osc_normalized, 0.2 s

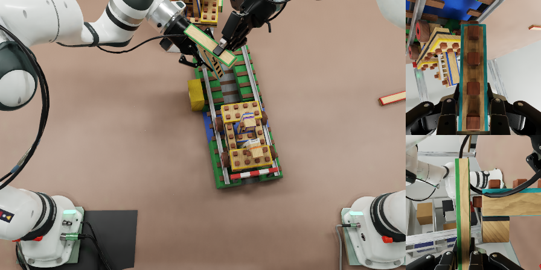R 365 -16 408, -70 66 -28, 17 -23 -96, 16. L 435 -6 252, -52 -73 -43, 70 -66 27, 32. Camera -93 19 1035, 35 1 -94, 0 -100 -1

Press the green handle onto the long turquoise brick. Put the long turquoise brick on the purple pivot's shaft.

[-0.007, -0.009, -0.002, 0.002, 0.000, 0.004, 1.00, 0.000, 0.000, 0.000, 0.000, 0.000, 0.000, 1.00]
